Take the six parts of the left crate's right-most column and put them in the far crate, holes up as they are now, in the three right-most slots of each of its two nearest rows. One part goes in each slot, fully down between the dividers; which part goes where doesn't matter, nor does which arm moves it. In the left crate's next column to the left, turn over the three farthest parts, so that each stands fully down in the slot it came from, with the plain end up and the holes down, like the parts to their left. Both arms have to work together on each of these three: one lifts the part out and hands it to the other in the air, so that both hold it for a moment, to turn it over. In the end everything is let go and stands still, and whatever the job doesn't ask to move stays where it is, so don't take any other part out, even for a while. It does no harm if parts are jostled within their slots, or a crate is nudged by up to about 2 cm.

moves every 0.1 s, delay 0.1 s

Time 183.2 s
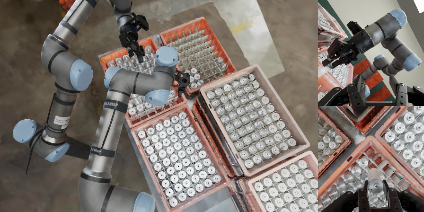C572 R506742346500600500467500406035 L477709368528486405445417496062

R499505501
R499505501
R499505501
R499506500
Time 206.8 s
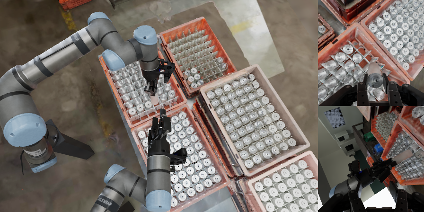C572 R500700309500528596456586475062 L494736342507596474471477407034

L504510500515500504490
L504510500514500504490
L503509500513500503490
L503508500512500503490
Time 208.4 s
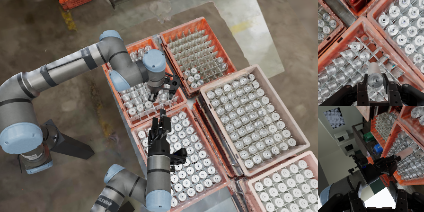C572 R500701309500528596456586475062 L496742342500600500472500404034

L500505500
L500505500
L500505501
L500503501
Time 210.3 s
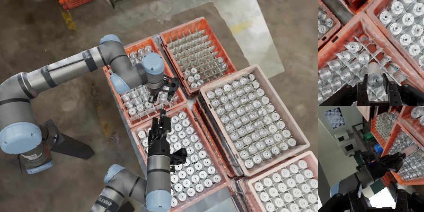C572 R500701309500528596456586475062 L496750342502600498472499404034

L500514500
L501515500
L501515499
L501516499
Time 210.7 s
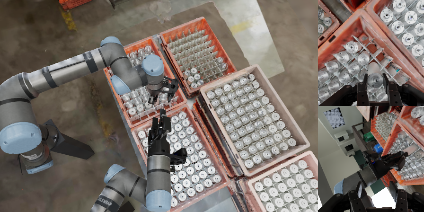C572 R500701309500528596456586475062 L496753342502600498472499404034

L501517499
L501517499
L502518499
L502517499
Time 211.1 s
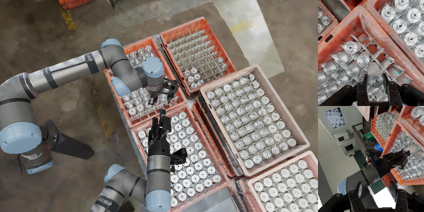C572 R500701309500528596456586475062 L496757342502600498472499404034

L501517499
L501516499
L501514499
L501513499
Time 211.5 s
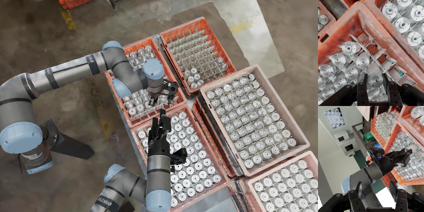C572 R500701309500528596456586475062 L496760342502600498472499404034

L501512499
L500511499
L500510499
L500510499
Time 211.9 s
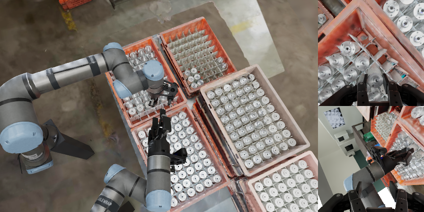C572 R500701309500528596456586475062 L496763342502600498472499404034

L500509499
L501508499
L501507499
L501507499
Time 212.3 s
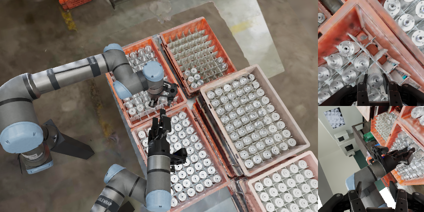C572 R500701309500528596456586475062 L496764342502600498472499404034

L501507499
L500507499
L500506499
L500506499
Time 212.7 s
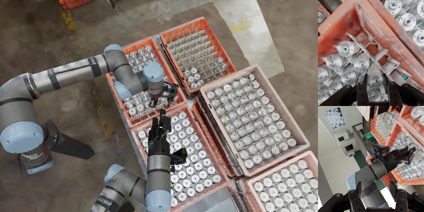C572 R500701309500528596456586475062 L496765342502600498472499404034

L501506499
L501506499
L501506499
L501506499
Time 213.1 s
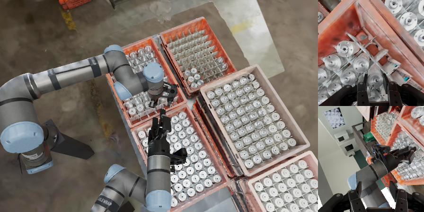C572 R500701309500528596456586475062 L496766342502600498472499404034

L500506499
L500506499
L500505499
L500504499
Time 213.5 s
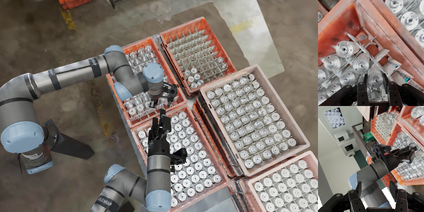C572 R500701309500528596456586475062 L496767342502600498472499404034

L500500500
hold
hold
hold
hold
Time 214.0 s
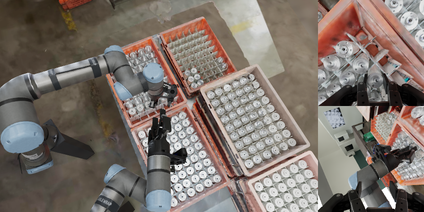C572 R500701309500528596456586475062 L496767342502600498472499404034

hold
hold
hold
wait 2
L500500500501500499514
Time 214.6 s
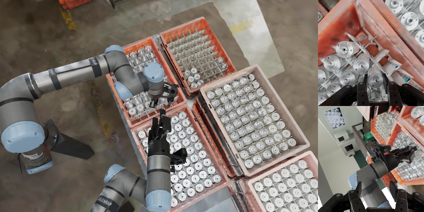C572 R500701309500528596456586475062 L497767342502600498472499404034

L500500500501500499507
L500500500501500499507
L499500499500500500507
L499497499
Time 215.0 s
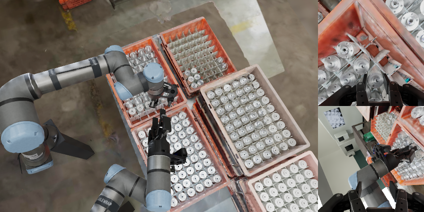C572 R500701309500528596456586475062 L497767342502600498472499404040

L499493499
L499486499
L500480500
L504480501501492499505
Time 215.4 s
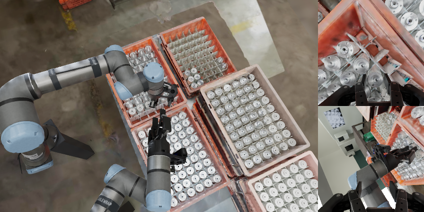C572 R500701309500528596456586475062 L497766342502600498472499404041

L508483503501484498505
L511486505501476498505
L513489506501471498505
L514492506501468498500
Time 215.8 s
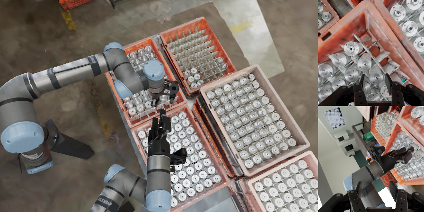C572 R500701309500528596456586475062 L498762343503600499482499402046

L515494506501467499500
L515494506501467499500
L516494507501467499500
L515494507501467498500
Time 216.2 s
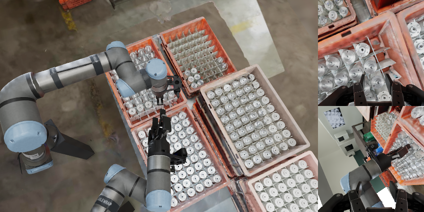C572 R500701309500528596456586475062 L502760344505600501509500400046

L515494507501466498500
L515494507501466498500
L515494507501467498500
L512496505501474499500
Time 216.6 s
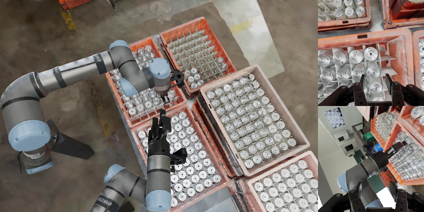C572 R500701309500528596456586475062 L505759346506600503537500407046

L511496505501476499500
L510496504501478499500
L510497504501479499500
L510497504501479499500
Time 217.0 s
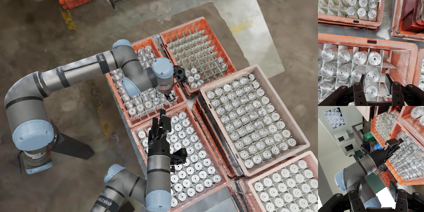C572 R500701309500528596456586475062 L508758347506600505556501417046

L509497504501480499500
L508497503501481499500
L507497503501483500500
L507497503501485500500
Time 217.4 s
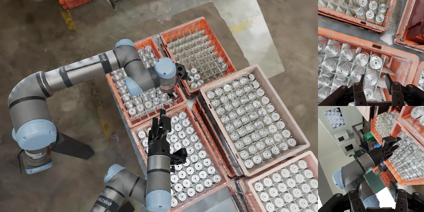C572 R500701309500528596456586475062 L510757348506600506569501428046

L506497503501486500500
L506498502500487500500
L505498502500488499500
L505498502500489499500
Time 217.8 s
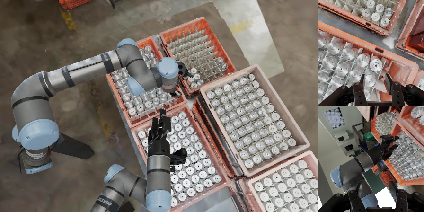C572 R500701309500528596456586475062 L512756349505600508577501436046

L505498501500490499500
L504499501501492500500
L503499501501493500500
L503499501501493500500
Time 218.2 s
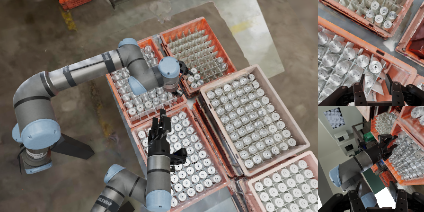C572 R500701309500528596456586475062 L513756350505600508582500443046

L503499501500493500500
L503499501500492500500
L503499501500492500500
L504499501500492500500
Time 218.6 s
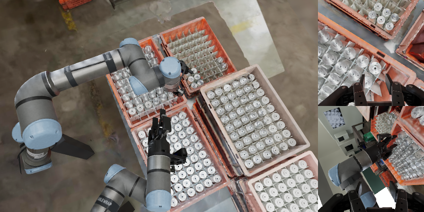C572 R500701309500528596456586475062 L514756350505600509586500448046

L504499501501492500500
L504498501501492500500
L503498501501493499500
L502499501500495500500
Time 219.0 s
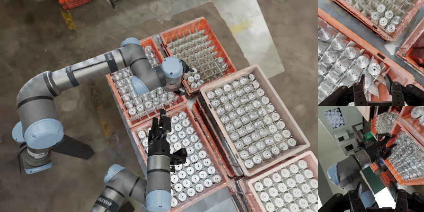C572 R500701309500528596456586475062 L515755350505599509589500454046

L501499501500497500500
hold
hold
hold
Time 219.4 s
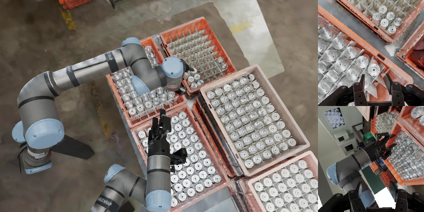C572 R500701309500528596456586475062 L515755351504599509590500457046

hold
L500504500500500500495
L500508499500500500495
L500510499500500500495
L500514499
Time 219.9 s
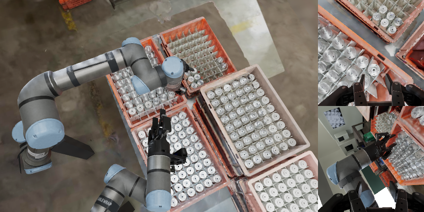C572 R500701309500528596456586475062 L515756351504599509590500457044

L500515499
L500513499
L500513499
L500513499
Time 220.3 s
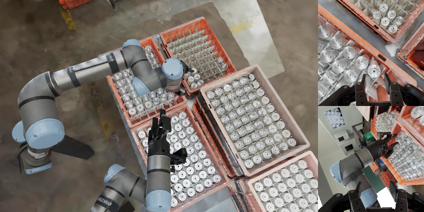C572 R500701309500528596456586475062 L515759351504599509590500457041

L500512499
L500512499
L500512499
L500511499
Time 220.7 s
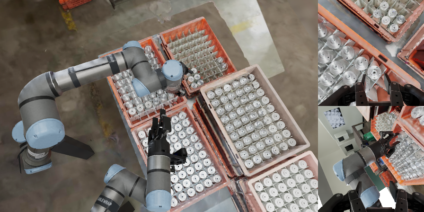C572 R500701309500528596456586475062 L515761351504599509590500457041

L500511499
L500510499
L500508499
L500508499
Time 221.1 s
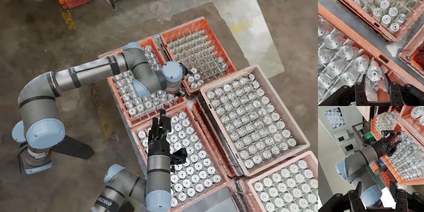C572 R500701309500528596456586475062 L515764351504599509590500457041

L500507499
L500507499
L500506499
L500506499
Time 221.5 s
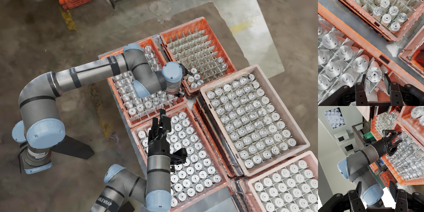C572 R500701309500528596456586475062 L515765351504599509590500457041

L500506499
L500505499
L500505499
L500505499
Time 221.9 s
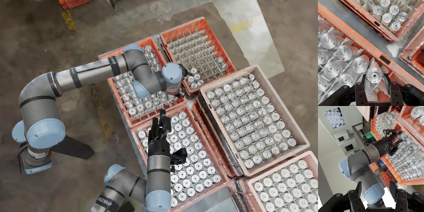C572 R500701309500528596456586475062 L515766351504599509590500457041

L500505499
L500505499
L500505499
L500505499
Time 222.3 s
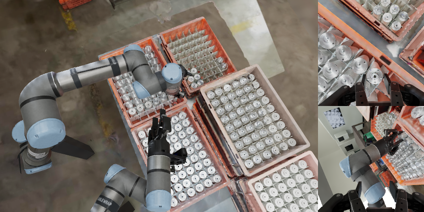C572 R500701309500528596456586475062 L515767351504599509590500457041

L500505499
L500505500
L500504499
L500503499
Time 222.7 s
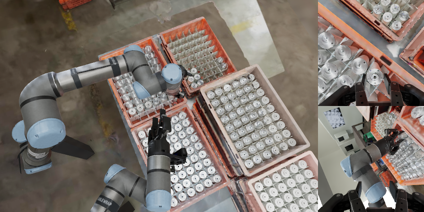C572 R500701309500528596456586475062 L515768351504599509590500457041

hold
hold
hold
L500501499500500500460
L500501500500500500460
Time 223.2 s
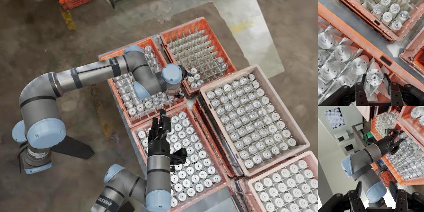C572 R500701309500528596456586475062 L515768351504599509590500457041

L499501500500500500460
L499501500
L498498500500500500466
L498494500500500500466
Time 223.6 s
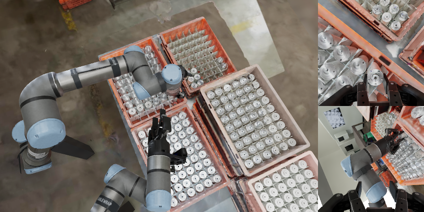C572 R500701309500528596456586475062 L516768350505599510590500457034

L498482500500500501466
L498469500
L500451501
L500438501
L500429500
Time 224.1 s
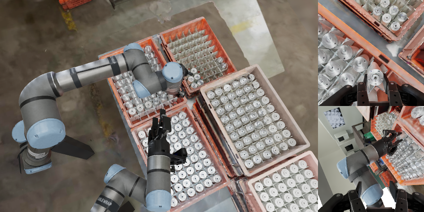C572 R500701309500528596456586475062 L515763350504600509590501457034

L499424500
L494434499493500497490
L490445499485500494490
L485457498477500492490
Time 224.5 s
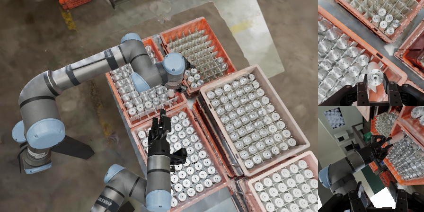C572 R500701309500528596456586475062 L515747350504600508590500457034

L482463498472500491490
L481467498470500490490
L481468498469500490490
L481468498468499490490
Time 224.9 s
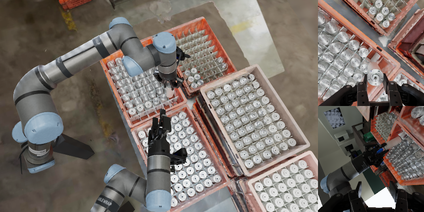C572 R500701309500528596456586475062 L511739350511599486590485459034

L480469497468499490490
L480470497468499490490
L480470497468500490490
L480470498468500490490
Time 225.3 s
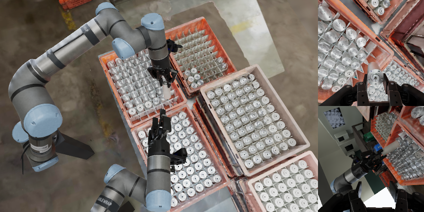C572 R500701309500528596456586475062 L507733349518590461588467466034

L480469498467500490490
L480469499467499490490
L480468499467499489490
L481470500468499490490
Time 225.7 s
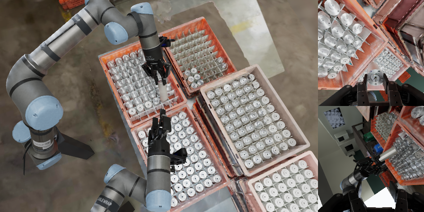C572 R500701309500528596456586475062 L502726348524575438585453476034

L481470500468499490490
L481470500468499490490
L481470500468499490490
L481470501468499490490
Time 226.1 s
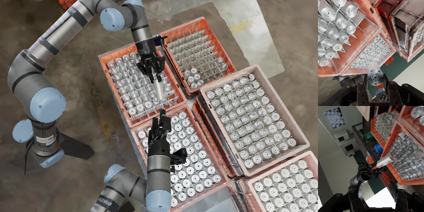C572 R500701309500528596456586475062 L497720347529553420581442491034

L481470501467499490490
L481470501467499490490
L481470501467499490490
L481470502468498490490
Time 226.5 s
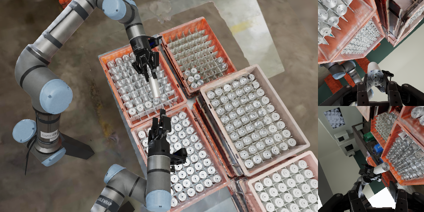C572 R500701309500528596456586475062 L492713347532527409576435508034

L481470502468498490490
L486477502476498493490
L491483502483499495490
L495490502491499497490
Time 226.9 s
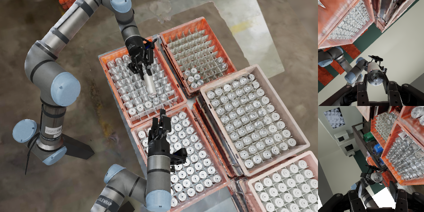C572 R500701309500528596456586475062 L487707347534500406571434525034

L498494502495500498490
L499497501
L499498501
L499498501
